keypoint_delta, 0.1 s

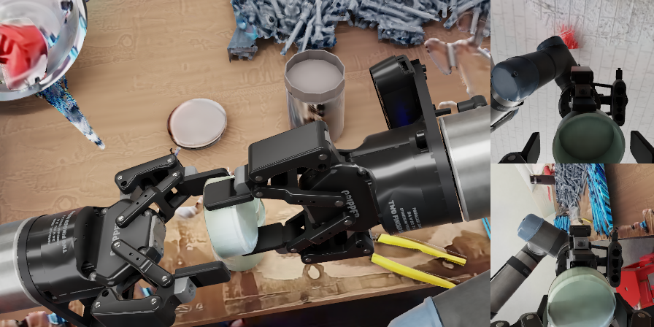R -36 440 260, -95 31 -4, 32 95 -8, 66. L -37 442 261, 96 -29 3, 0 10 100, 88. Camera 743, -5 81 58, 100 6 0

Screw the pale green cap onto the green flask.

R500500500513538497488462503 L501501498500499500500499500
